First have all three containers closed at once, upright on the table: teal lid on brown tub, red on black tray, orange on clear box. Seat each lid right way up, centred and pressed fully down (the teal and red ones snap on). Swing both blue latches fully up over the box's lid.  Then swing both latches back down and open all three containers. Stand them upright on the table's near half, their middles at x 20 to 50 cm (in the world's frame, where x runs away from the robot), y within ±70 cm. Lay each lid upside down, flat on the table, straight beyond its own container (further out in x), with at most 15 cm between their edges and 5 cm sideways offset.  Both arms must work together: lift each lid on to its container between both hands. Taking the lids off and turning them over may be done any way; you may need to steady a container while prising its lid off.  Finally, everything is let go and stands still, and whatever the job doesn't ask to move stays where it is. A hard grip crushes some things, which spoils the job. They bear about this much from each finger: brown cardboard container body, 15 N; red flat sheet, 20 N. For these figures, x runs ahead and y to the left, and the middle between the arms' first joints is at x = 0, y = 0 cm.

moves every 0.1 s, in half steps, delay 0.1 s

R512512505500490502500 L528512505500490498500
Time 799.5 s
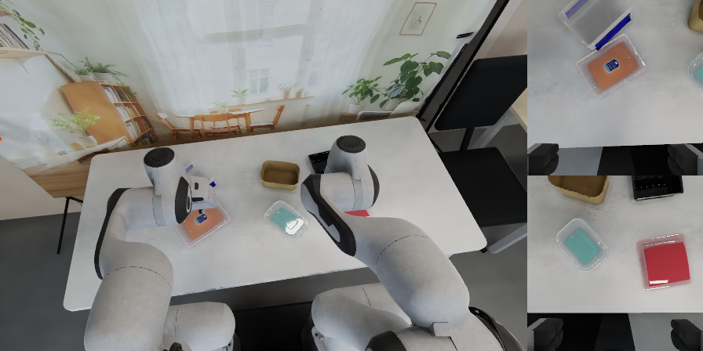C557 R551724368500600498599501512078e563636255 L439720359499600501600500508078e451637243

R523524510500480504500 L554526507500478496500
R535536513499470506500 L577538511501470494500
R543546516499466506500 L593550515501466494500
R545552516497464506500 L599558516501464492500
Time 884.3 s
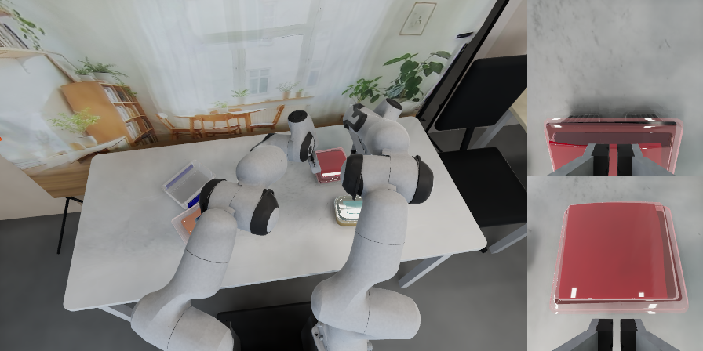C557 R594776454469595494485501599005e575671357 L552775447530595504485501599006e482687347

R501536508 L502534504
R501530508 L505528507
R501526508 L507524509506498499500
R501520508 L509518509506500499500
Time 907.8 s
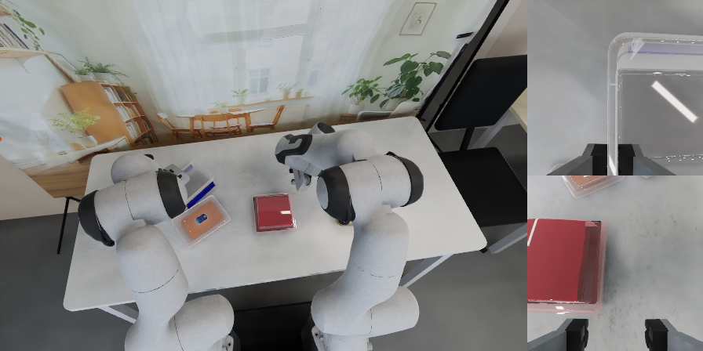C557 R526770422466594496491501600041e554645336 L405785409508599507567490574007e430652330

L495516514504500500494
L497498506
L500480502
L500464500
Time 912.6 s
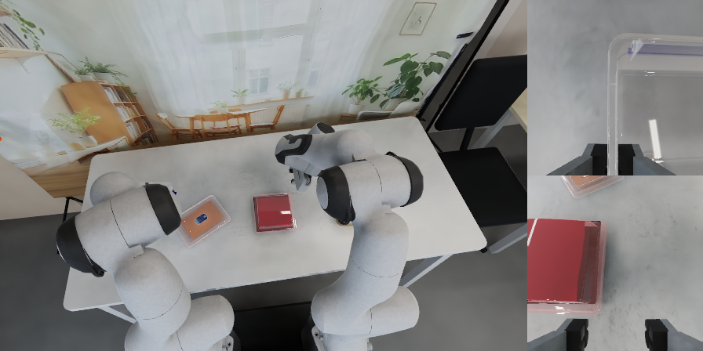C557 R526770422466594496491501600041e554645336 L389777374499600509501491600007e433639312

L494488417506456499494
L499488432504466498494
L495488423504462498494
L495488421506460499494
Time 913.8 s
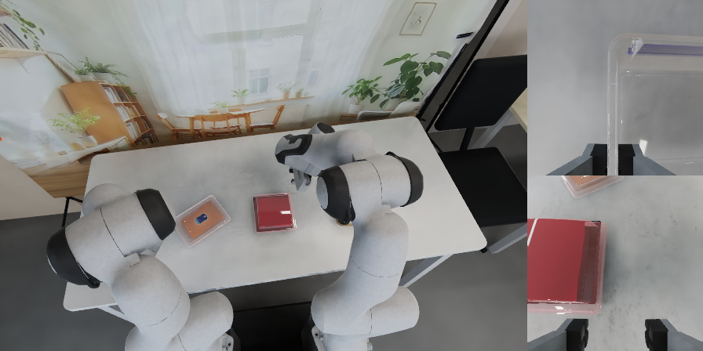C557 R526770422466594496491501600041e554645336 L386780354496599512464488593007e431637307

L498530498
L498530498
L498528498
L498526498
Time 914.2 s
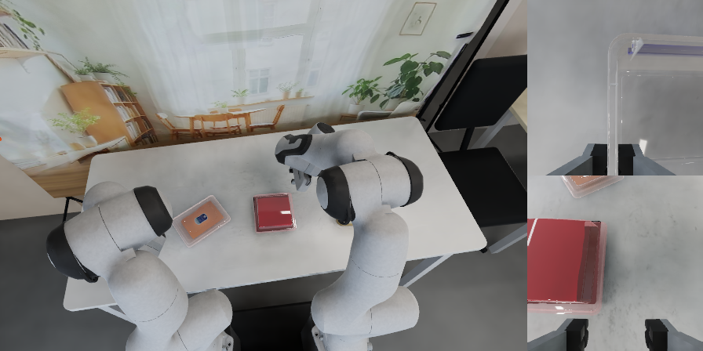C557 R526770422466594496491501600041e554645336 L386784354496599511464488593007e428639310

L498520498
L498514498
L498510498
L500510496
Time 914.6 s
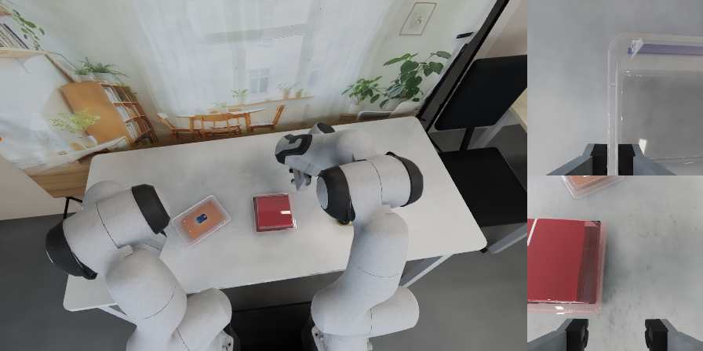C557 R526770422466594496491501600041e554645336 L385786354496599511464488593007e427640312

L500510496
L500510496
L500508496
L500508496
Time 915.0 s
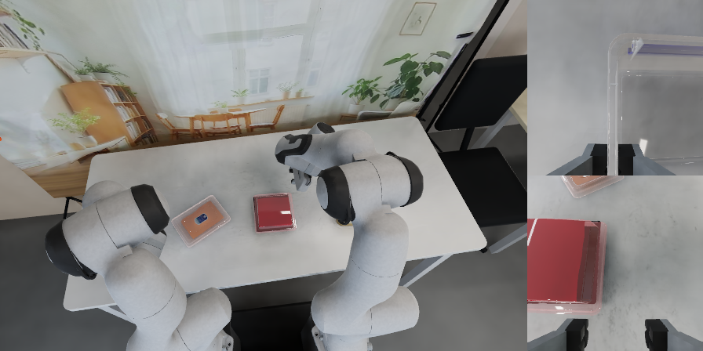C557 R526770422466594496491501600041e554645336 L385786354496599512464487593007e426640312

L500508496
L502508496
L502508496
L502508496498500500539
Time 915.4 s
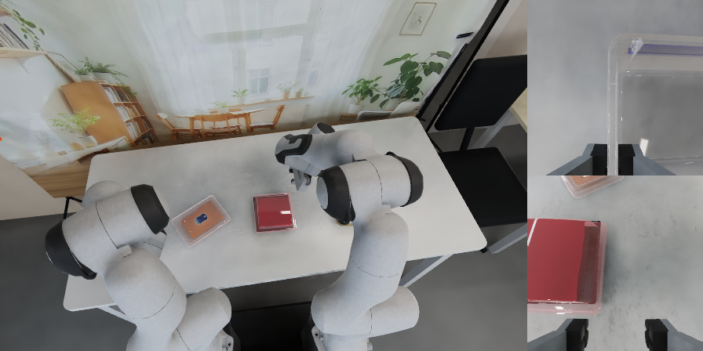C557 R526770422466594496491501600041e554645336 L385786354496599512465487593007e426641312

L502508496498500500539
L502508496498500500533
L500504500498500500511
L500498504
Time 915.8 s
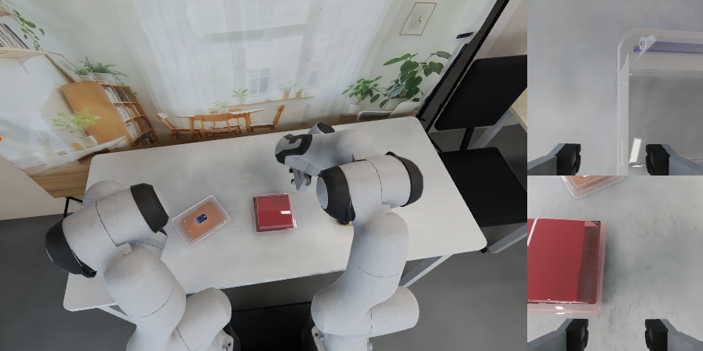C557 R526770422466594496491501600041e554645336 L386787353496599511465488593047e426641313

L500494504
L500492502
L500494500
L502494500
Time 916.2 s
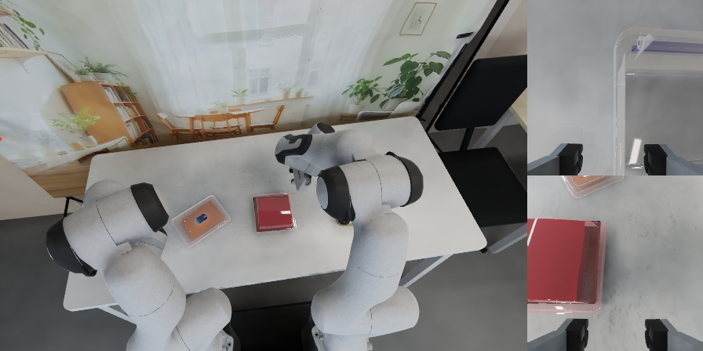C557 R526770422466594496491501600041e554645336 L385787354496599511465488593044e426642314

L502478500
L502464500
L506446501
L512432499
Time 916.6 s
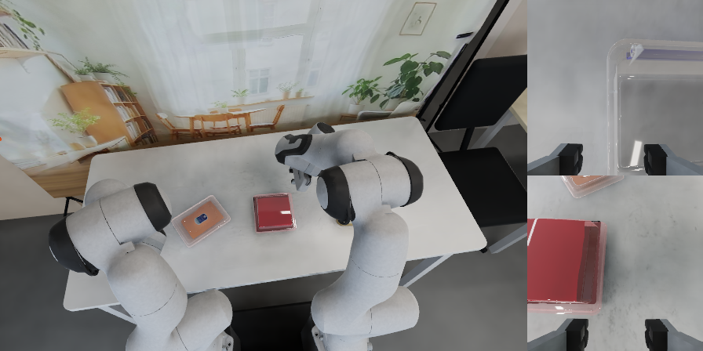C557 R526770422466594496491501600041e554645336 L384786354494599510466488593044e428641313

L518414506503496494500
L523400514503496494500
L526388525503496494500
L527380533503496494500
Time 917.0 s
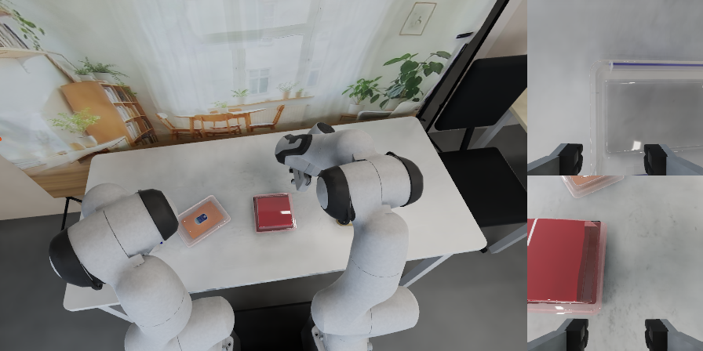C557 R526770422466594496491501600041e554645336 L383777357493599510467488594044e433636307

L524412518503494494500
L520444506501494494500
L515474493499496494500
L511494489496496496500
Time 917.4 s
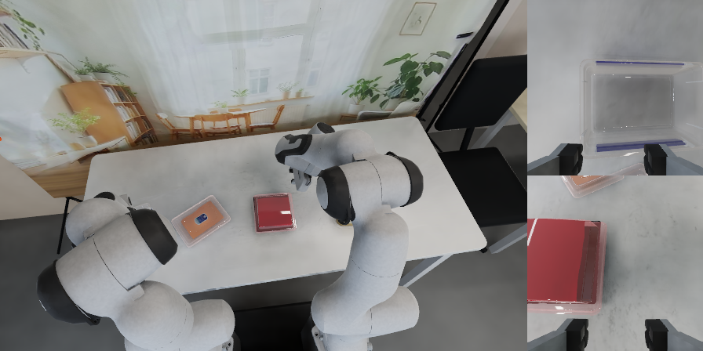C557 R526770422466594496491501600041e554645336 L384762363494599512466486593044e436632292

L511500489
L509500489
L509500491
L507498493
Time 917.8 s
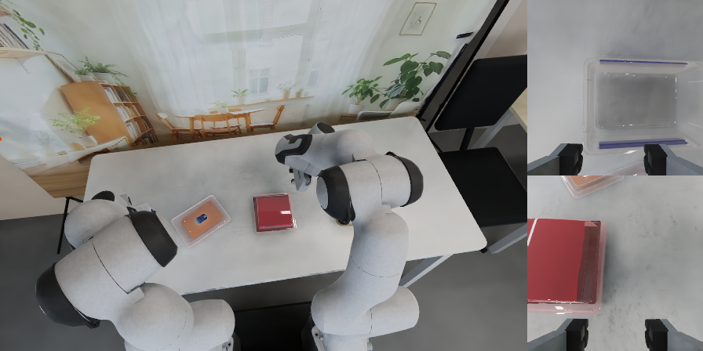C557 R526770422466594496491501600041e554645336 L385762362495599511465488593044e436631291

L505496494
L502496496
hold
hold
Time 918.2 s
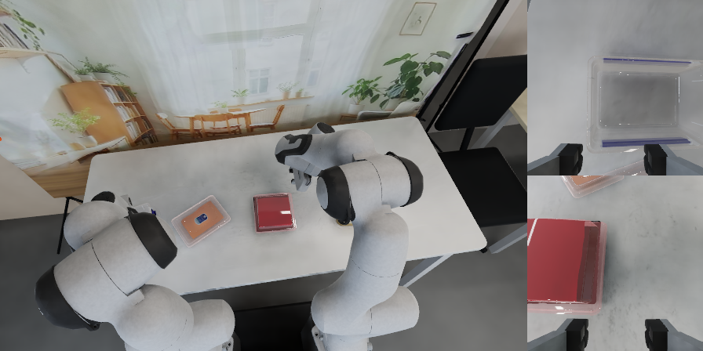C557 R526770422466594496491501600041e554645336 L386762361496599511464489593044e436631290

hold
hold
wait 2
R475506484500510498494 L509508515498512500494
R451510467498518496494 L519516532494524499494
